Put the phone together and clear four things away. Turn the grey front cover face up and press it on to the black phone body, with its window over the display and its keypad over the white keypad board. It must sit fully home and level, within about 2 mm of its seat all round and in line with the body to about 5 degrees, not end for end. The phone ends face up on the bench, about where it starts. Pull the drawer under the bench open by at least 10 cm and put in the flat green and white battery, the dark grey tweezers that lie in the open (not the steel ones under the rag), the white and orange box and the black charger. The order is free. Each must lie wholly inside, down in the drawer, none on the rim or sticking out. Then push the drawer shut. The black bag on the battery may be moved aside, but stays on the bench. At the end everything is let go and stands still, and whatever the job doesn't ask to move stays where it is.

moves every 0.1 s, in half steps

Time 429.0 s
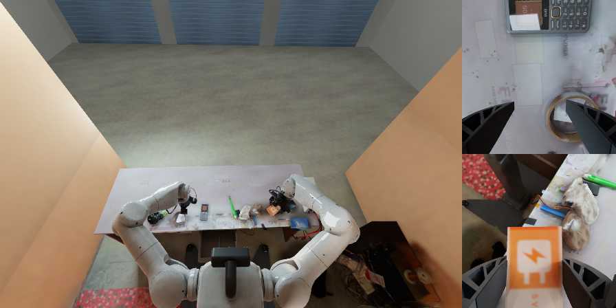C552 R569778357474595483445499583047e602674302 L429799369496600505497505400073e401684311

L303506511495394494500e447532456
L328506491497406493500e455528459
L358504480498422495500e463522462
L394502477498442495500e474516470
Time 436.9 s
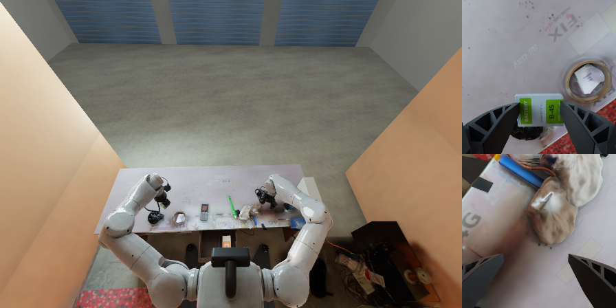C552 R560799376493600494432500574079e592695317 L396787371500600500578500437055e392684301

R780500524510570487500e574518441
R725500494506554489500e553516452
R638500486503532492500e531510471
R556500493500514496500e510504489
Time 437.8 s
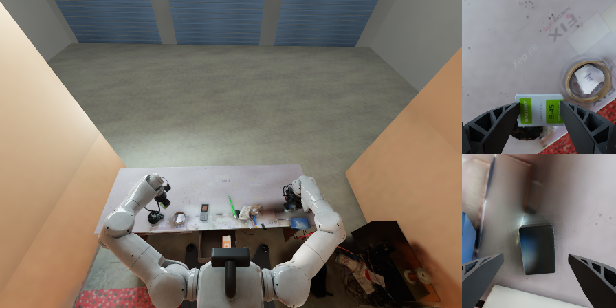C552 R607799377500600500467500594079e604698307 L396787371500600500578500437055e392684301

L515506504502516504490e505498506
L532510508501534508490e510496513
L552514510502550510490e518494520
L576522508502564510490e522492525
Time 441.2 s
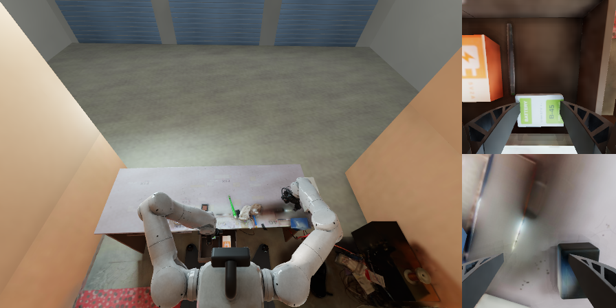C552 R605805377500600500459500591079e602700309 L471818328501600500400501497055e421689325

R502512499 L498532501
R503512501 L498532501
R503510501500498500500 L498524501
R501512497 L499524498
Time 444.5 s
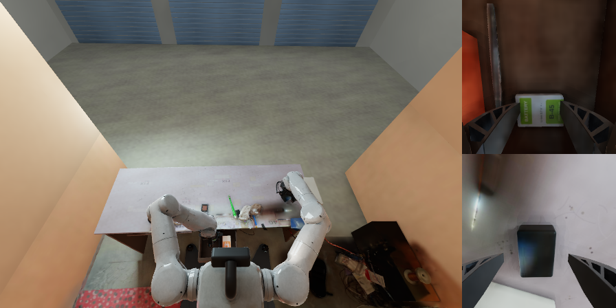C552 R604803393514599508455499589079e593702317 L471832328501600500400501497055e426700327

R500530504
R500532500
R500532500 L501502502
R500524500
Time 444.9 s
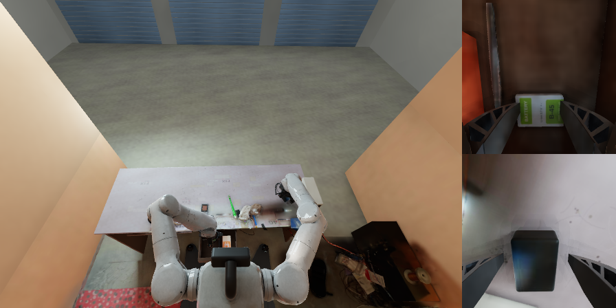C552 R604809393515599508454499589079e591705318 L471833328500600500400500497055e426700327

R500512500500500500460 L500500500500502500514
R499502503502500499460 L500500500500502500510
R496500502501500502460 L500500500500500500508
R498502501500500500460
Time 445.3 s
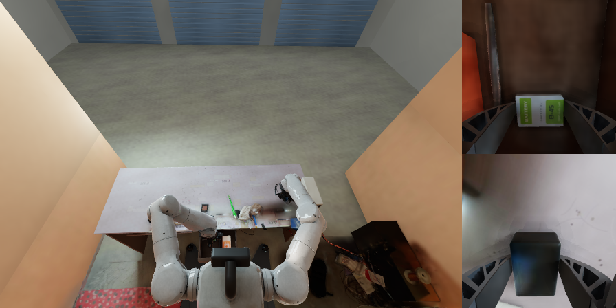C552 R604809393515599508454499589048e591706318 L471833328500600500400500498065e426700327

R501502502500500500460
R501502502500500500460
R497462499 L500454500
R497424497 L500408500
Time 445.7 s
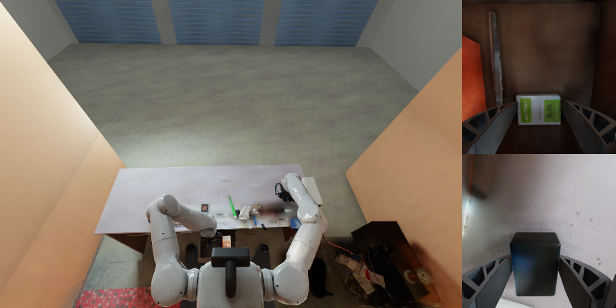C552 R604805392514599508454500589048e592703317 L471828327500600499400500498065e424697326

R490398498 L501382508
R485398491 L500380511
R468396482 L471388509
R456396474 L442394508
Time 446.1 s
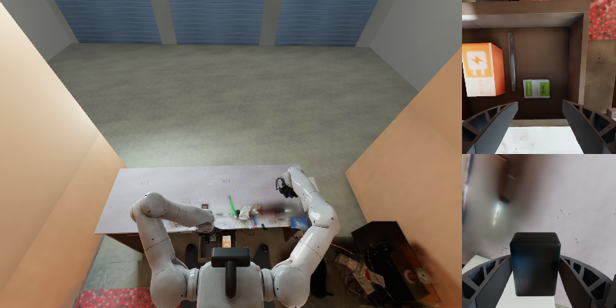C552 R599784389515599508455500589048e598691312 L467806327501600499400500498065e416681320

R469438483 L454436510
R488480497 L485474511
L498496501
hold
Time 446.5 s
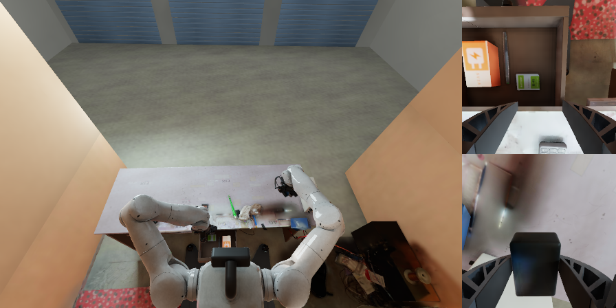C552 R597779388514599509454499589048e600687309 L463800328501600500400501497065e411674315

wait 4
L462468499497494512500
L425434498492488526500
L414414508493486527500
L414414512494486527500
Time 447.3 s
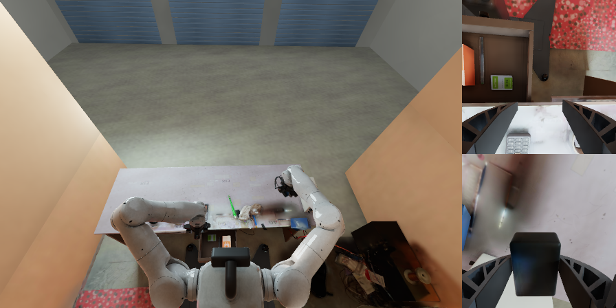C552 R597779388515599508454499589048e600687309 L451790327486599494401486492065e409668310

L413416510495484528500
L413416510495484528500
L449448509498490516500
L487482510
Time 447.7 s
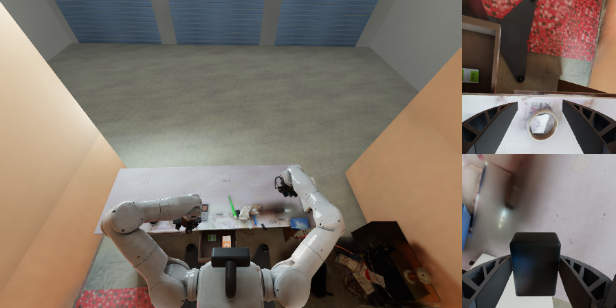C552 R597779388515599508454499589048e599687310 L435776328470595488406468484065e407660302

hold
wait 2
R485502500499496498490e495500504
R444510503499488494490e481500517
R383522504496476491490e457500537
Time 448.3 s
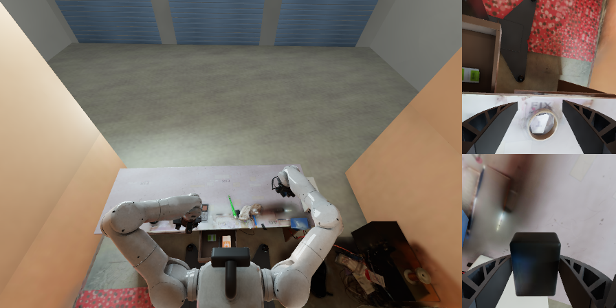C552 R590780388517598509451501587048e596688312 L435776328470595488407468484065e407660302

R323536496495462489490e434504553
R277548477494452487490e413510561
R243560444495442489490e394518562
R223564404494436492490e381524557
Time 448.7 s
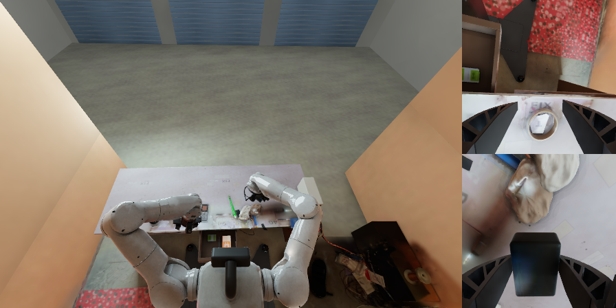C552 R546790382522597513425508566048e579690323 L435776328470595488407468484065e407660302

R220564362494434496490e371532549
R231556324496432500490e365538536
R256544296496434506490e367540522
R290530280494438511490e374538508
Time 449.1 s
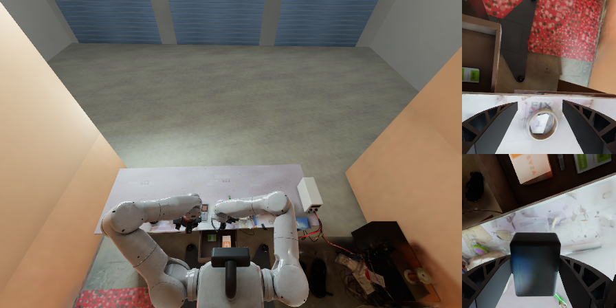C552 R495801347514597519404508527048e553697330 L435776328470595488407468484065e407660302

R330514286492446512490e387536498
R371502308492454512490e404532490
R411496349494466511490e429522488
R451494406497480508490e457512491
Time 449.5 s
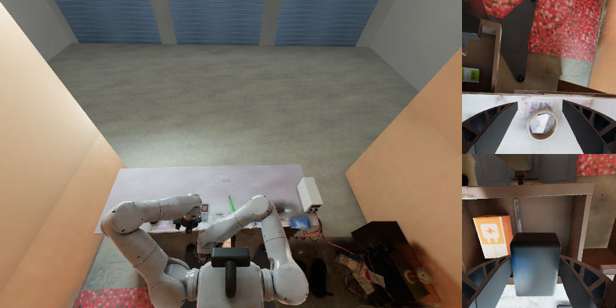C552 R472802313501598518400501500048e536703329 L435776328470595488407468484065e407660302

R480496461500492504490e483506497
R496498491
hold
hold
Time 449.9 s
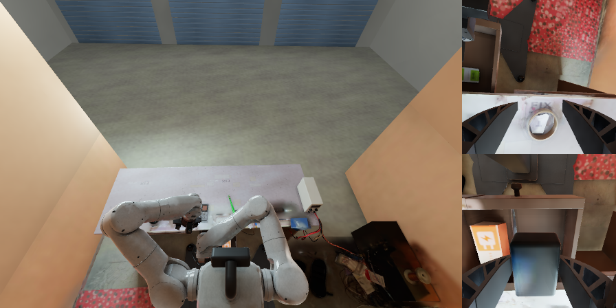C552 R470801310500598518400500498048e534704328 L435776328470595488407468484065e407660302

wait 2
R497512499
R497524499
R500530500
R500530500
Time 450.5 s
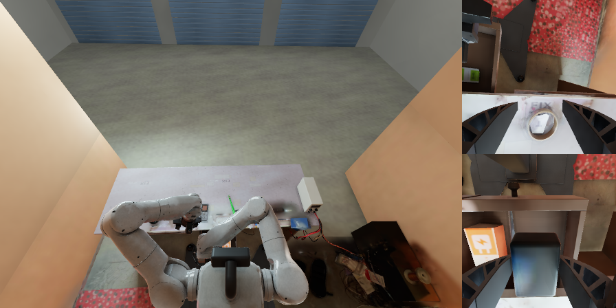C552 R470806310499598518400499498048e534706328 L435776328470595488407468484065e407660302

R500530500
R502532499
R502524499
R502522499
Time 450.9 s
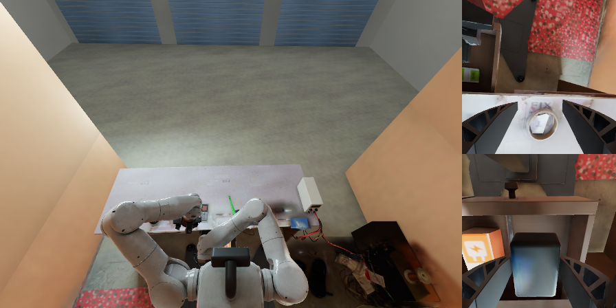C552 R470811310499598518400500498048e533710327 L435776328470595488407468484065e407660302

R498526501e503530497
R500530500e503534497
R503532497
R502530499
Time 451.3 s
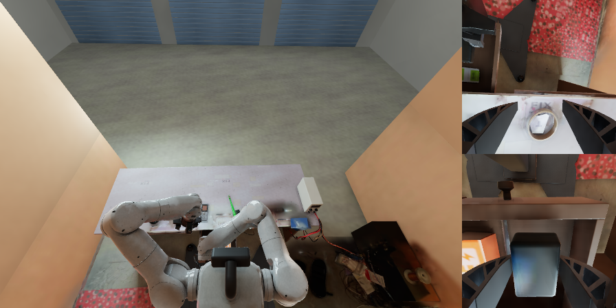C552 R470816310499598518400499498048e533714327 L435776328470595488407468484065e407660302

R500532500
R500524500
R500522500
R499526498
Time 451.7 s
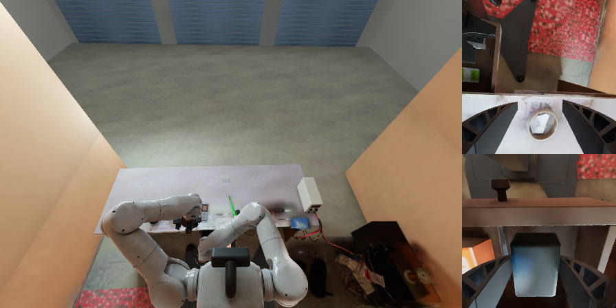C552 R470821310499598518400499498048e532717326 L435776328470595488407468484065e407660302

R499530498e503532492
R502532499e505534491
R502532499
R502530499
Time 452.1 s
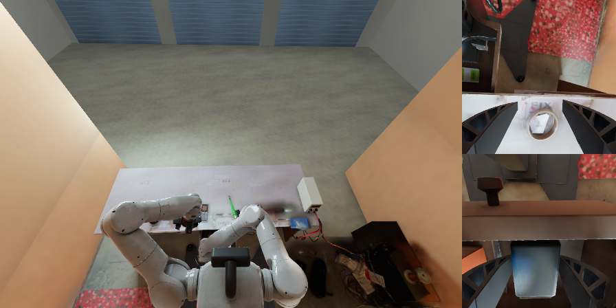C552 R470828310499598518400499498048e532723324 L435776328470595488407468484065e407660302

R500522500
R499510498499498498514
R500502500500498500511
R500500500500500500509
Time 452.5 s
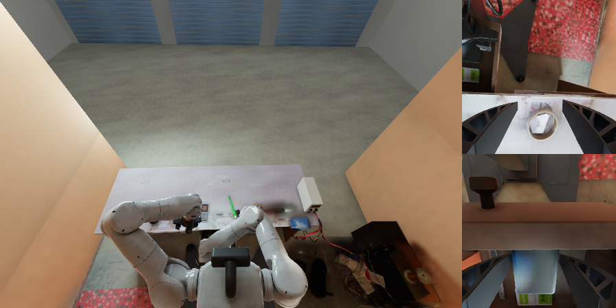C552 R470829310499598518400500498057e532724324 L435776328470595488407468484065e407660302

hold
hold
hold
R500472500
R500442500
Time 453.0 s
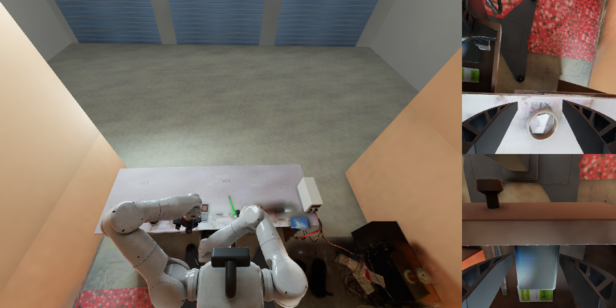C552 R470828310500598517400500498057e532723324 L435776328470595488407468484065e407660302

R498410486e516460517
R500394470e513452514
R495432474
R497476493
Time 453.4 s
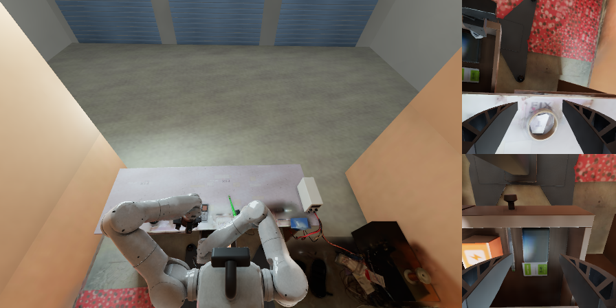C552 R470811306499598518400500498057e534715327 L435776328470595488407468484065e407660302

hold
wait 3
R505502487494498501500
R509506476488498499500
R509508472487500499500
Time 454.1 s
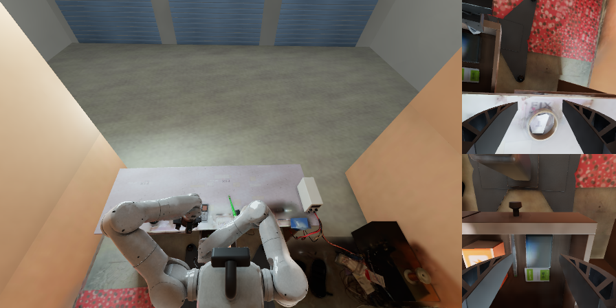C552 R472812303500599513400500497057e536716327 L435776328470595488407468484065e407660302

R509508472487500499500
R511508471487500499500
R509508470487500501500
R505506478492500501500
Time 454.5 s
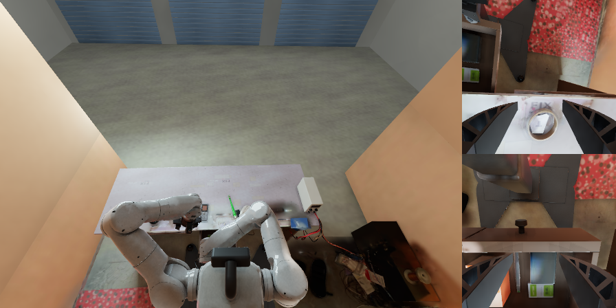C552 R473813299500600505400500497057e538718327 L435776328470595488407468484065e407660302

R505506478489500500500
R506508473487500499500
R505510472487500499500
R505510472487500501500
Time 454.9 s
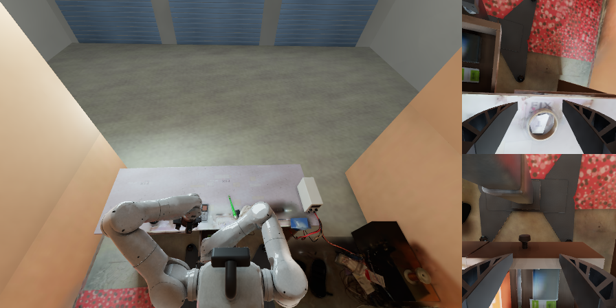C552 R475815293500600496400500497057e540721327 L435776328470595488407468484065e407660302

R505510472487500501500
R505516476491500500500
R500522480
R500524485
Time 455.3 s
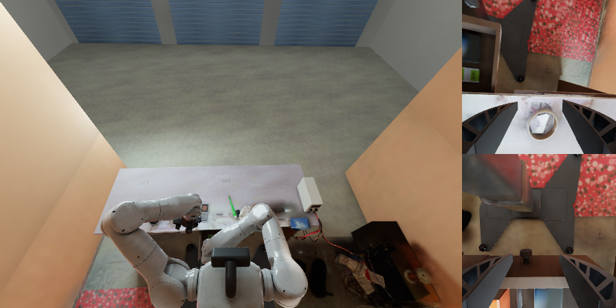C552 R476817289501600491400500497057e541724326 L435776328470595488407468484065e407660302

R498524496
R499526507
R500522509
R500512515
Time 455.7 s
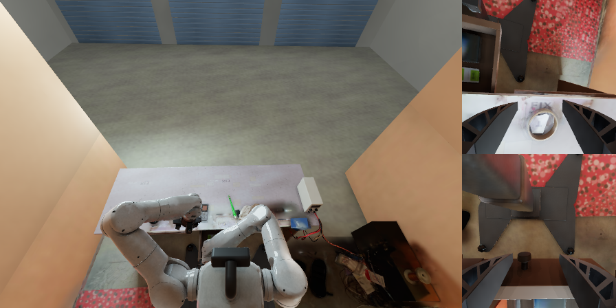C552 R476822290501600491400500497057e541726325 L435776328470595488407468484065e407660302

R497504523
R497502532
R497500532
R498502536
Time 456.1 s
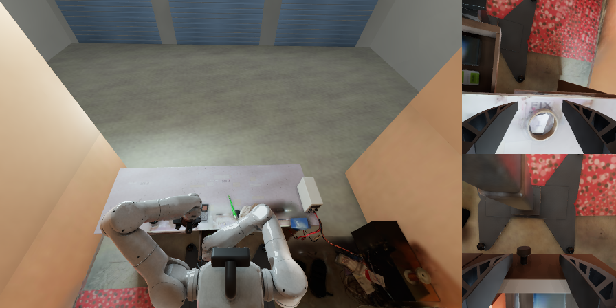C552 R476822294501600490400500496057e542725326 L435776328470595488407468484065e407660302

R498502536
R498502536
R499500538
R497500538
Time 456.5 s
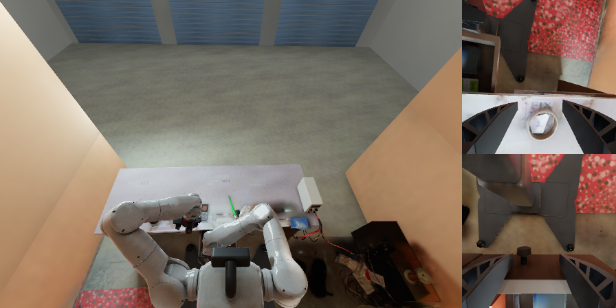C552 R475822300501600490400500496057e543724326 L435776328470595488407468484065e407660302

R497500538
R498500536
R498500536
R499500538
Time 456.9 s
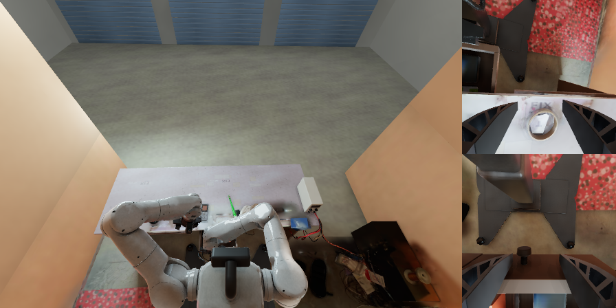C552 R475822305501600490400500496057e544723327 L435776328470595488407468484065e407660302

R497500538
R499500531
R498500529
R499500531
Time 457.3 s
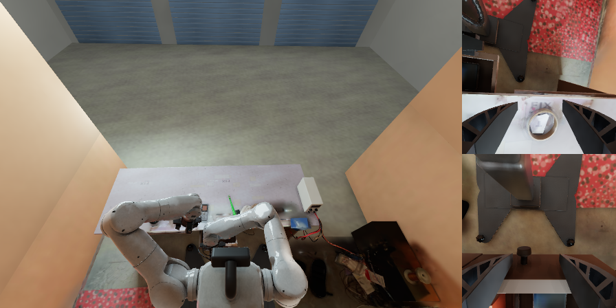C552 R475822311501600490400500496057e544722327 L435776328470595488407468484065e407660302

R499500538
R499500538
R499500538
R499500538
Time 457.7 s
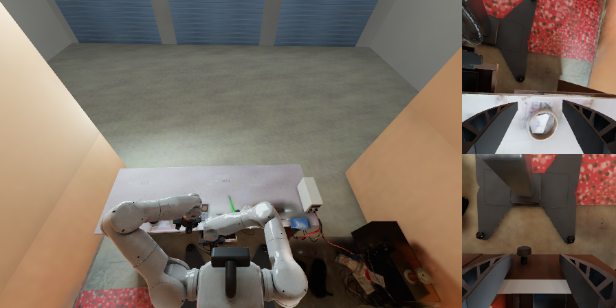C552 R475822318501600490400500496057e544721327 L435776328470595488407468484065e407660302

R499500538
R499500531
R500500530
R499500531
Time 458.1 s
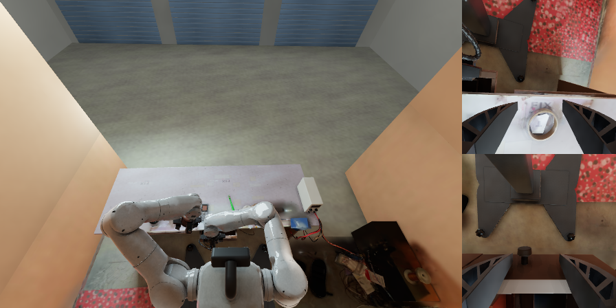C552 R475823323501600490400500497057e544721327 L435776328470595488407468484065e408660302

R498500536
R498500536
R498500536
R498500536
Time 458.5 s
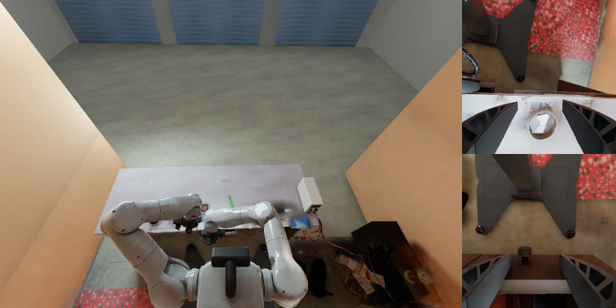C552 R475823328501600490400500497057e544721327 L435776328470595488407468484065e408660302

R498500536
R500500529
R500486504
R501472487
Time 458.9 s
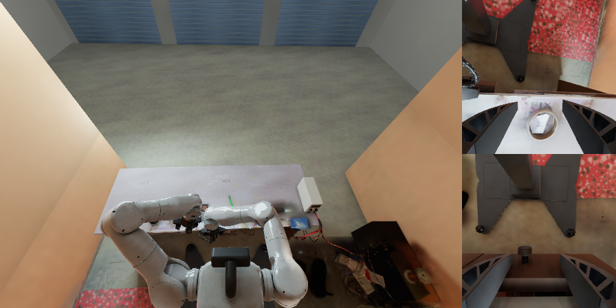C552 R475821331501600491400500497058e544719328 L435776328470595488407468484065e408660302

R501432473
R499404463
R496388476
R496390482e517426510
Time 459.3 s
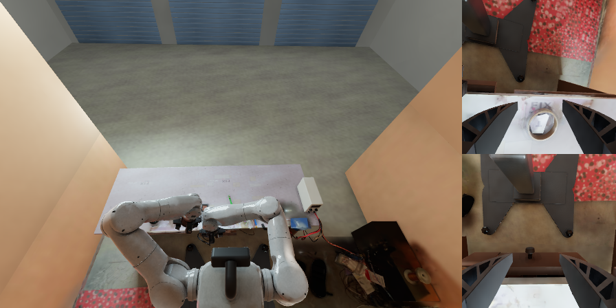C552 R475802325501600490400501498058e548711330 L435776328470595488407468484065e408660302

R497434493e507448506
R499478503
hold
hold
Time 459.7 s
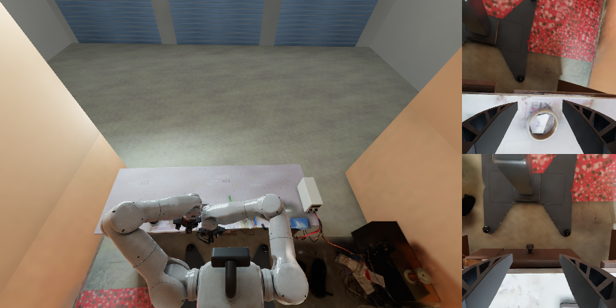C552 R474797325500600491400500497058e548705330 L435776328470595488407468484065e408660302

hold
hold
hold
hold
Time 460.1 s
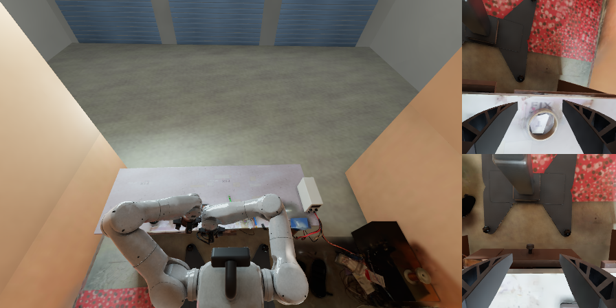C552 R475797325500600491400500497058e548705330 L435776328470595488407468484065e408660302

hold
hold
hold
hold
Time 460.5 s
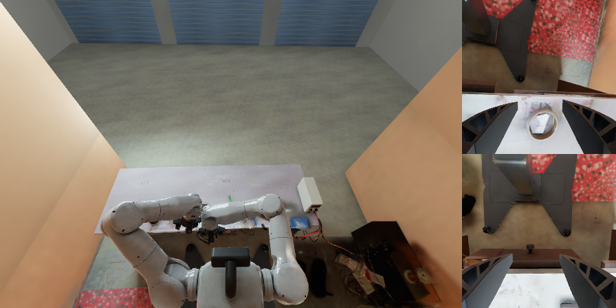C552 R475797325500600491400500497058e548705330 L435776328470595488407468484065e408660302

hold
hold
hold
hold
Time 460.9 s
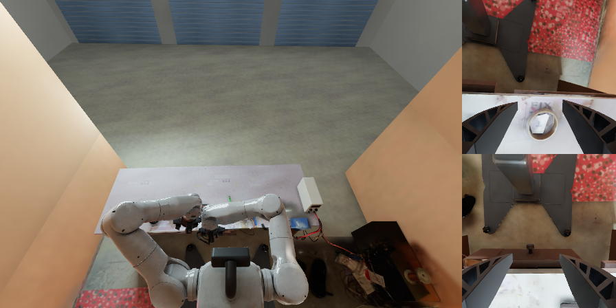C552 R475797325500600491400500497058e548705330 L435776328470595488407468484065e408660302

done
